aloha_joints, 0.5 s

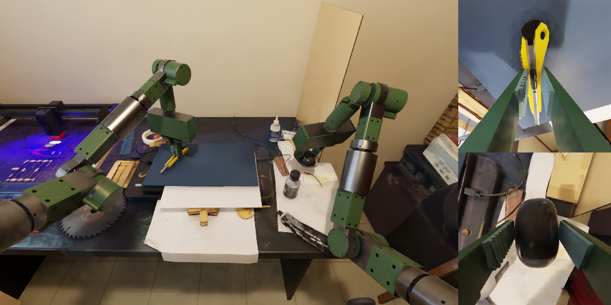R joints 149 -102 -74 -84 -15 119 -26, 691 -260 87, 36 11 -92, 26 -97 -1, 57. L joints -154 -102 123 -52 -29 115 -11, 714 179 71, -7 0 -100, -43 -90 3, 16. Torso joints 572. Base. Head 0 40. Camera 137 -1 559, 77 0 -64, -1 -100 0
[-2.693, -1.772, 2.145, -0.914, -0.512, 2.011, -0.195, 0.18, 2.601, -1.788, -1.300, -1.471, -0.256, 2.078, -0.452, 0.66, 0.572, 0.000, 0.000, 0.000, 0.000, 0.697]

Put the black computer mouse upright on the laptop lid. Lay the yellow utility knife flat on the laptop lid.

[-2.702, -1.774, 2.130, -0.875, -0.500, 2.006, -0.191, 0.00, 2.604, -1.787, -1.307, -1.464, -0.251, 2.077, -0.442, 0.49, 0.572, 0.000, 0.000, 0.000, 0.000, 0.696]
